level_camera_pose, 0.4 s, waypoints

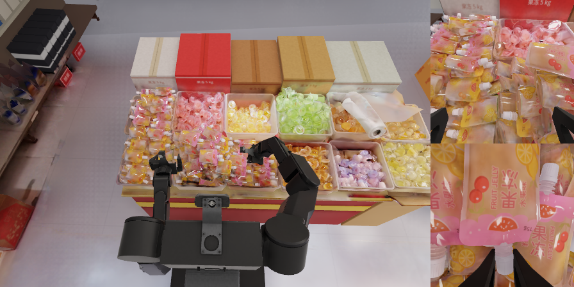R 157 1254 615, -42 91 4, 8 -1 100, 16. L -249 1083 557, 0 37 93, 100 -1 1, 99. Camera 1404, -2 87 50, 100 2 0
R539813404458591504508499600016 L438771389500537593600499501099

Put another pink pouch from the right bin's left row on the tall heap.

R547801404458591504508499600000
